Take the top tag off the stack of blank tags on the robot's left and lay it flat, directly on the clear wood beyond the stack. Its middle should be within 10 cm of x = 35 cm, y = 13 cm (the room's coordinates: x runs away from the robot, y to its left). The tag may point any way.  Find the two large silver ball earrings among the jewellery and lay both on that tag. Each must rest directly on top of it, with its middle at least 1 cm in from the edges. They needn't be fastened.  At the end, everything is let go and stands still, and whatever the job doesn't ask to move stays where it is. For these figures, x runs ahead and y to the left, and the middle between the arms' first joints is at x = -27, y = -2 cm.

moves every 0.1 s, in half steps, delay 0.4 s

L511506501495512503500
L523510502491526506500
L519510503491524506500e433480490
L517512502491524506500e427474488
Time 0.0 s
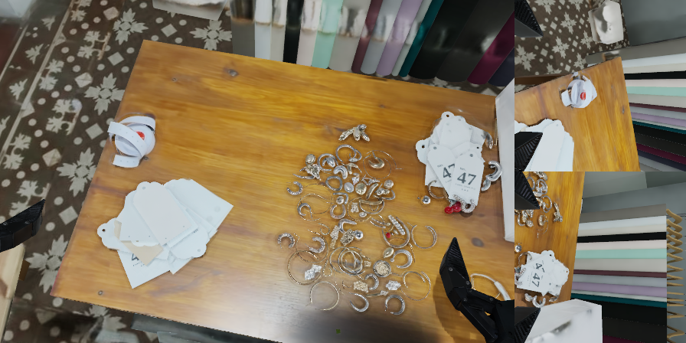C565 R577658304497526597600499504103e573633155 L413660322541559570587498450103e435652216

L520518497488528509500
L518514499492522508500
L519510503492524508500e438470501
L523512502492530508500e425460505
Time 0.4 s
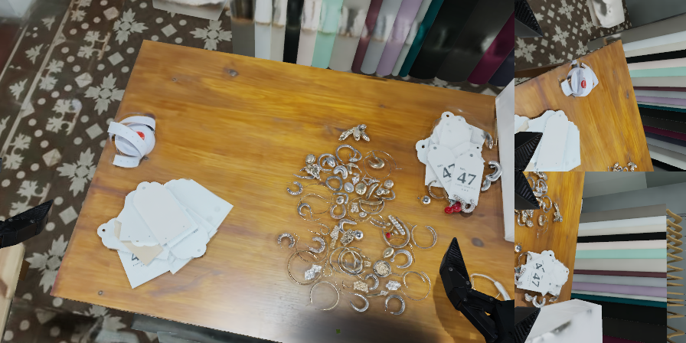C565 R577658304497526597600499504103e573633155 L418661323549562561579498439103e428650217

L512514499490524511500
L516516498492522510500
L523514500492528510500
L519510503494524508500e446460514
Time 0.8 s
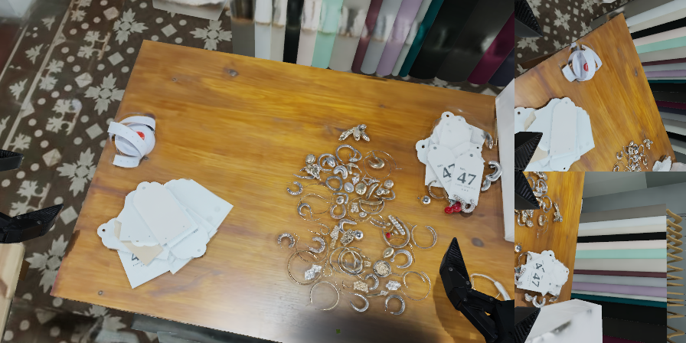C565 R577658304497526597600499504103e573633155 L422663323555568548567498425103e417645217

L518508506496524509500e440452517
L516516498493528514500
L516514498493522512500
L519510503494524510500
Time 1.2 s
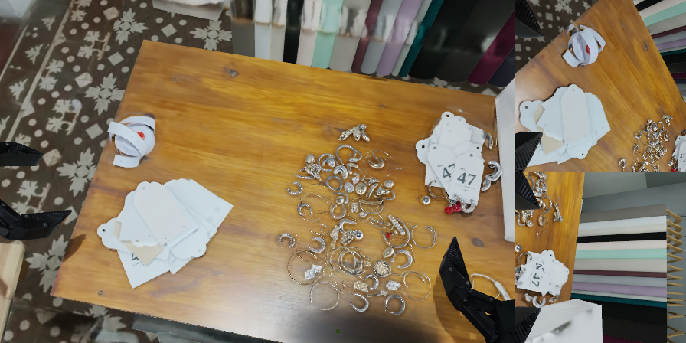C565 R577658304497526597600499504103e573633155 L427666323558574534553498415103e408640220

L522512505497528511500e461454535
L517508504498522509500e462454528
L511510501497524513500
L519514503497528513500
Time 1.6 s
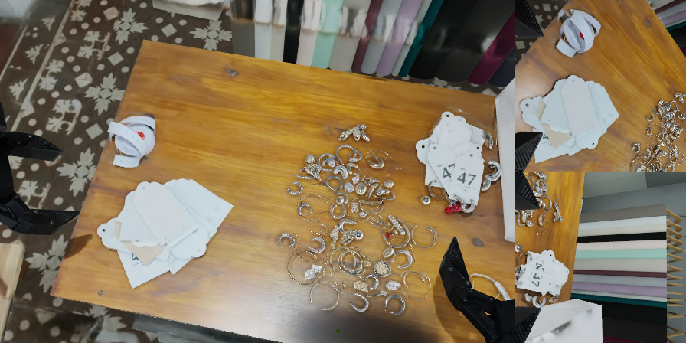C565 R577658304497526597600499504103e573633155 L430668323557579521538498407103e400632225

L517508504497524511500
L518508506499524511500e483464537
L520510507499528513500e484460541
L512508505499522513500
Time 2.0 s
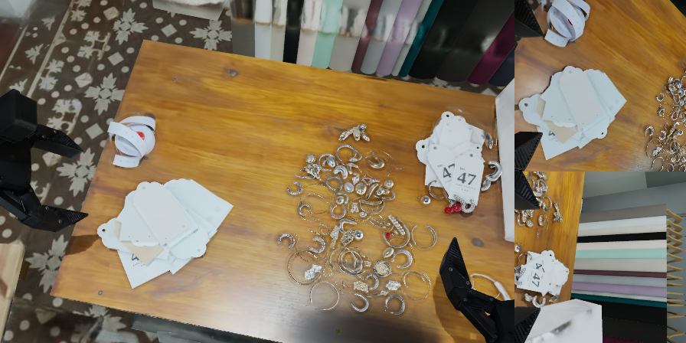C565 R577658304497526597600499504103e573633155 L435671323553584508518498402103e394624232

L514506507501522512500
L520510505501528512500
L520508505502524508500e500480533
L521506509503522510500e500480533
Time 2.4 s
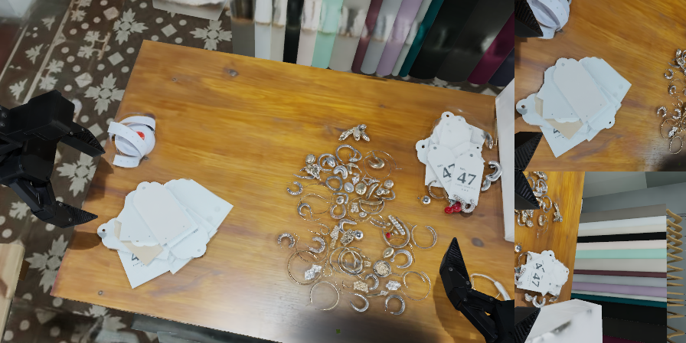C565 R577658304497526597600499504103e573633155 L439674323548588499503497400103e392620239

L516510506504526514500
L518508506503524510500
L520508507502524508500
L522512507505528511500e513492534
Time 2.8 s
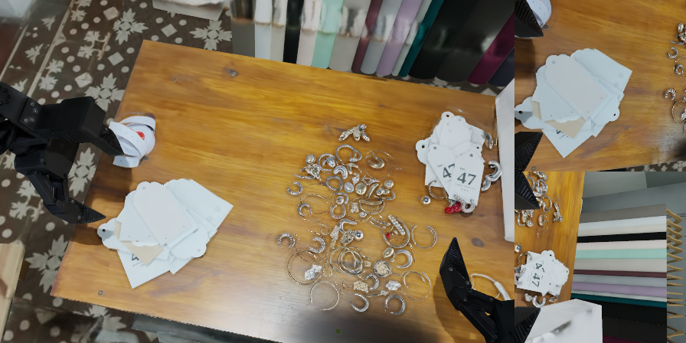C565 R577658304497526597600499504103e573633155 L443676324539591491484497401103e393618246

L522510507504522509500e506486530
L516508506504522509500
L517510508505524511500
L519510503504522509500
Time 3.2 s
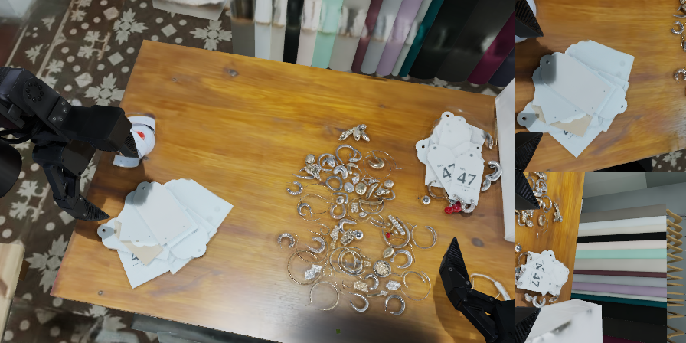C565 R577658304497526597600499504103e573633155 L447679324530594486466497406103e396617251

L521510503506522507500e508490523
L517510504504522507500e506486521
L511508503504520507500
L510506506505516505500
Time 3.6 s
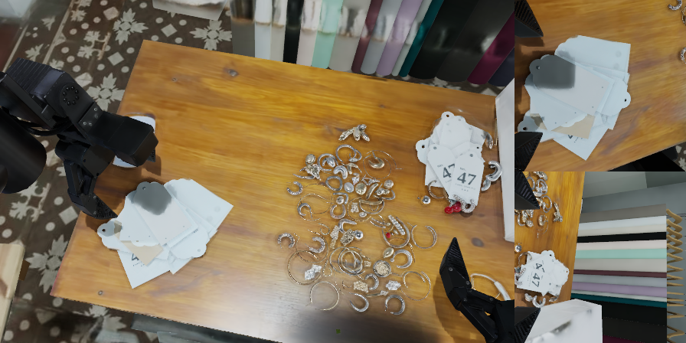C565 R577658304497526597600499504103e573633155 L450681325521597485452497412103e398616256

L513510503503514505500
L513510503503514505500
L513508501503514503500e502486514
L508506500503512503500e497482513
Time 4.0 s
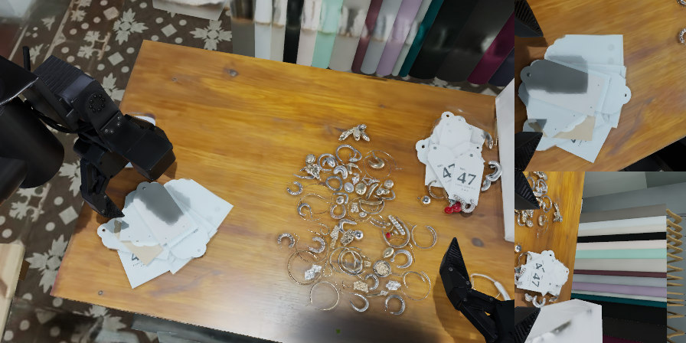C565 R577658304497526597600499504103e573633155 L453683325515598486440497420103e400615260

L503504503503510505500
L505504505505510503500
L506504500502508501500
L504504501502508501500
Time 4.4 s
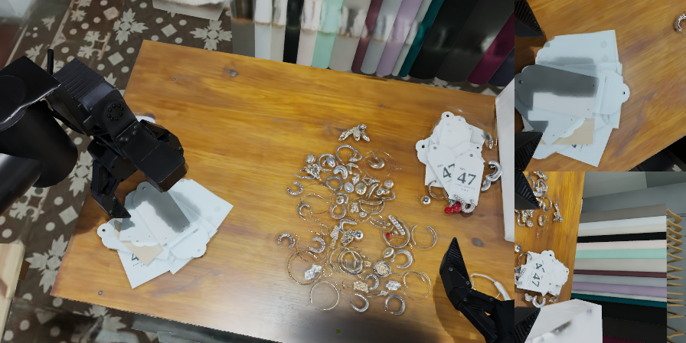C565 R577658304497526597600499504103e573633155 L455686325511598486434497425103e401615262

L506506500503508503500e501488510
L508508500503508503500e501486512
L504504501503510503500
L505504503503510503500
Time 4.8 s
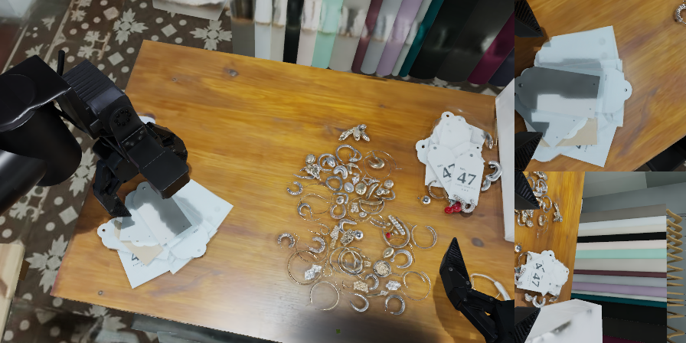C565 R577658304497526597600499504103e573633155 L456686325508599488429497430103e401614263

L505506503503510503500
L508508500502510501500
L506506500502508501500
L504504501
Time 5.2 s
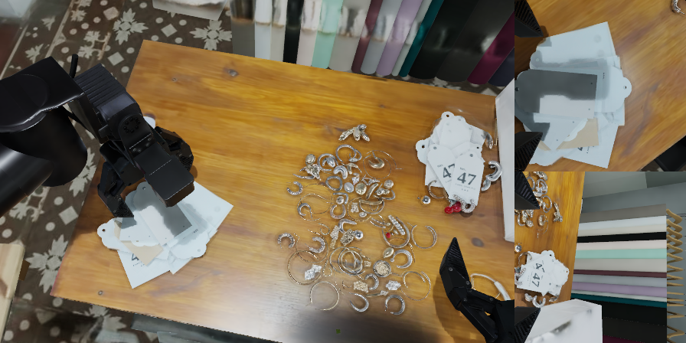C565 R577658304497526597600499504103e573633155 L457688325505599490425497434103e401612264

Le497490505
Le497490505
hold
hold
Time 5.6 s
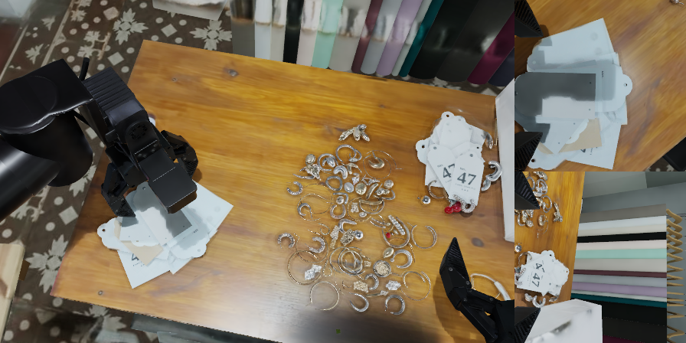C565 R577658304497526597600499504103e573633155 L458689325503600491421497438103e402613265

hold
hold
L496504493500502500476
L496506491502502499476
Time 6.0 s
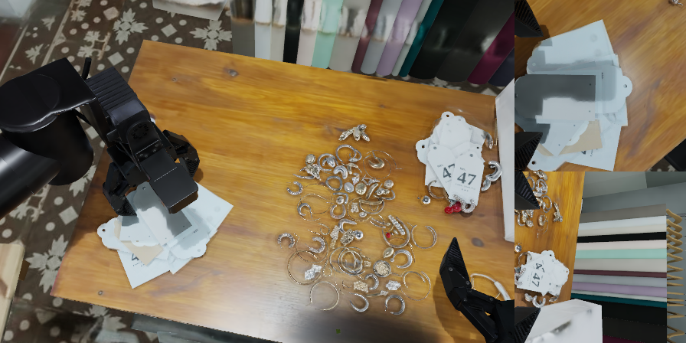C565 R577658304497526597600499504103e573633155 L458689325503600491421497439103e402612266

L495506487500502500480
L495508487501500502491
L495508489
L497508488
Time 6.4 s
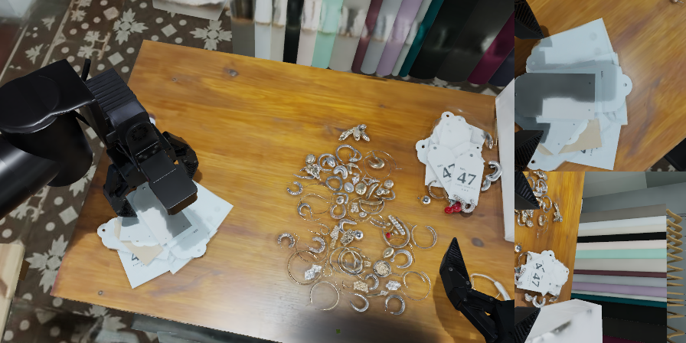C565 R577658304497526597600499504103e573633155 L458689325503600492421498439089e401612265

L495506489
L496506491500502500500
L496504493
L498506494e497490503
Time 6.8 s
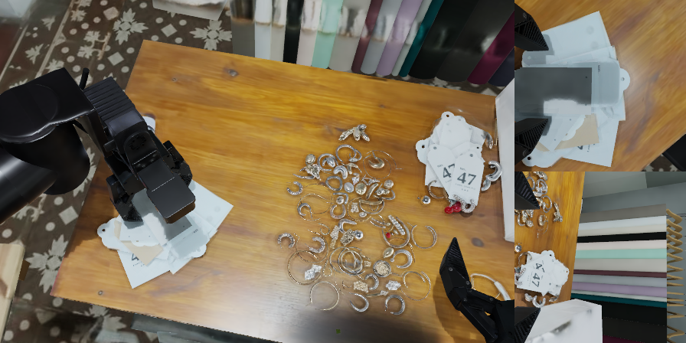C565 R577658304497526597600499504103e573633155 L457691322502600492421497439080e400611264

L499510496e499490504
L498508501
L499506502
L500508500
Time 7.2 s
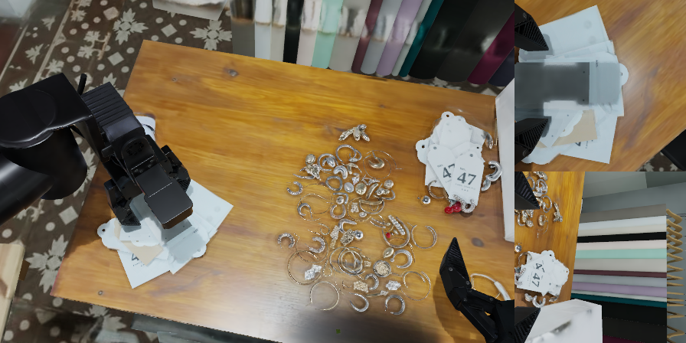C565 R577658304497526597600499504103e573633155 L456691321502600492421497439080e399611263

L500510500
L501510498
L501508498
L501504498
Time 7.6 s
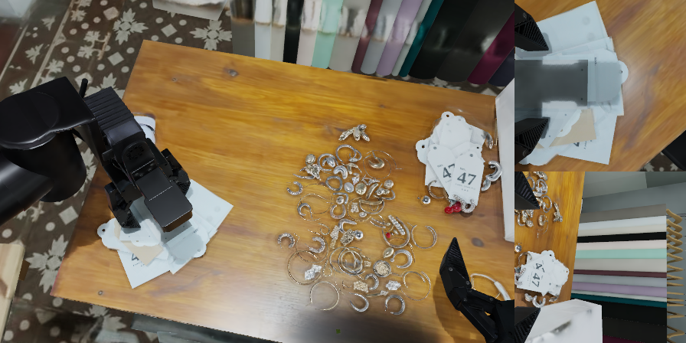C565 R577658304497526597600499504103e573633155 L456693321502600492420497439080e399610263

hold
hold
hold
L502502499500500500467
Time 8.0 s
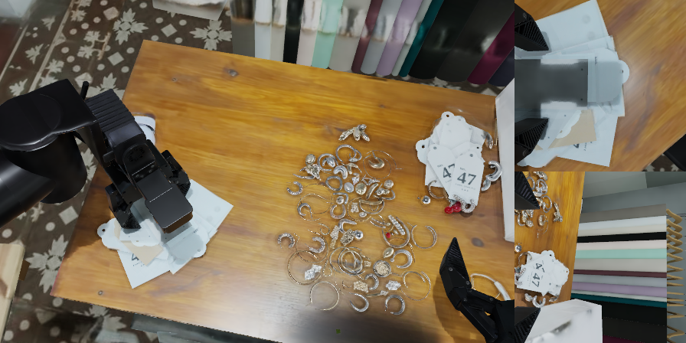C565 R577658304497526597600499504103e573633155 L456694321502600492421497439080e399610263

L502502499500500500467
L500502500500500500473
L504502501499500498488
L504502499499500498489
L502502499500500500489
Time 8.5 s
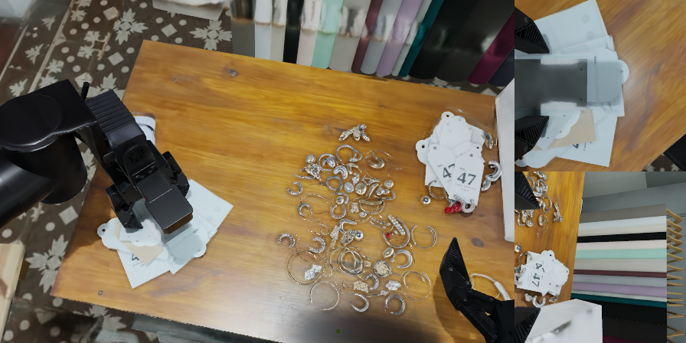C565 R577658304497526597600499504103e573633155 L456694321502600492420497440067e399610263

hold
hold
hold
hold
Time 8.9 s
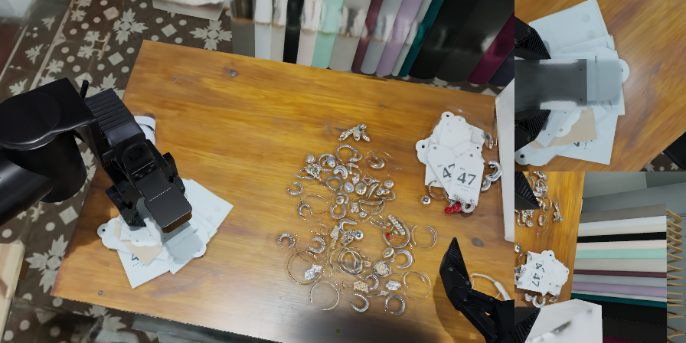C565 R577658304497526597600499504103e573633155 L456694321502600492420497440059e399610263

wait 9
L509494504
L515484509
L520476513
L518476514
L521482517501498498490
L522488519502496499490
L524488521502494499490
L526488522502494499490
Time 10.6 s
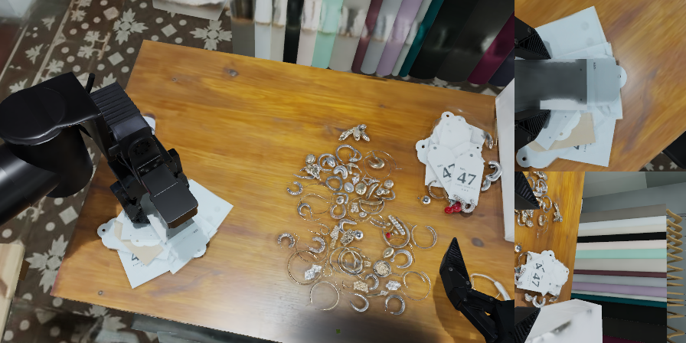C565 R577658304497526597600499504103e573633155 L458692322502600491420496440059e401611265

L524488523502494499490
L524488523502494499490
L522488521502494501490
L524492521502494501490e515492519
